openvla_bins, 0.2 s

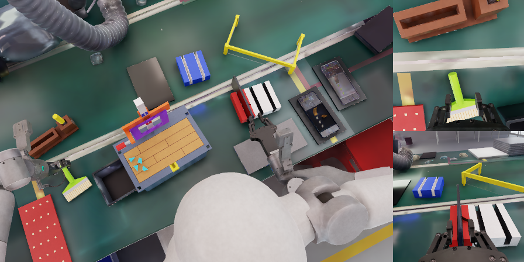R 197 -39 991, -35 -84 42, 94 -34 11, 25. L -436 120 963, -2 10 99, 89 -45 6, 39. Camera 1037, 0 -29 -96

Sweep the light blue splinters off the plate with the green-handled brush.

128 128 128 128 128 128 93 125 135 146 109 123 120 144
